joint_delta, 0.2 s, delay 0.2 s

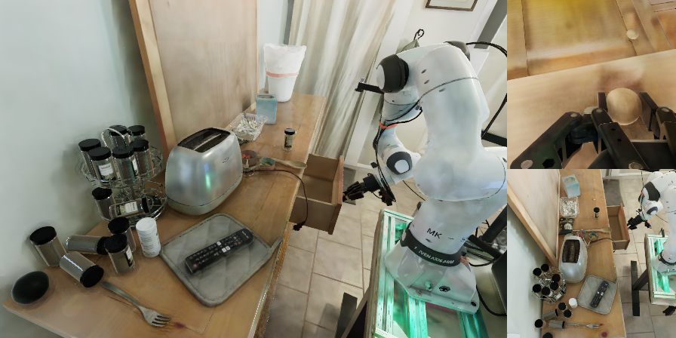R joints -52 48 -25 -126 86 114 -152, 236 -383 88, 69 26 -67, -15 96 22, 37. Camera 236 610 795, 36 -76 -54, -89 -45 5

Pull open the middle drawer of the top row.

R485504485501480497489463
